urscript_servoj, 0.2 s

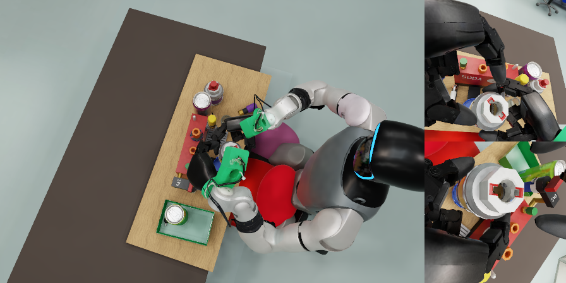R joints -34 -29 36 -24 48 60 -32, 288 30 192, -10 86 -50, 99 11 -1, 63, tips -1 48 135, -4 122 128, -42 41 60. L joints -39 27 -10 -17 24 48 -62, 301 47 259, -32 -63 -71, -89 46 -1, 53, tips 0 -52 132, -3 -116 128, -42 -41 59. Camera 259 236 1110, 9 -24 -97, -93 -36 0
servoj([-0.5889, -0.5104, 0.6278, -0.4232, 0.8326, 1.0536, -0.5521]) # right
rq_move(84) # right
set_thumb([-0.001, 0.048, 0.135]) # right
set_index([-0.004, 0.122, 0.128]) # right
set_middle([-0.042, 0.041, 0.060]) # right
servoj([-0.6759, 0.4682, -0.1697, -0.2942, 0.4255, 0.8439, -1.0806]) # left
rq_move(111) # left
set_thumb([0.000, -0.052, 0.132]) # left
set_index([-0.003, -0.116, 0.128]) # left
set_middle([-0.042, -0.041, 0.059]) # left

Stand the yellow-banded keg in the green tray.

rq_move(203) # right
servoj([-0.6751, 0.4677, -0.1685, -0.2922, 0.4255, 0.8438, -1.0811]) # left
rq_move(93) # left
set_thumb([0.000, -0.053, 0.132]) # left
set_index([-0.003, -0.115, 0.128]) # left
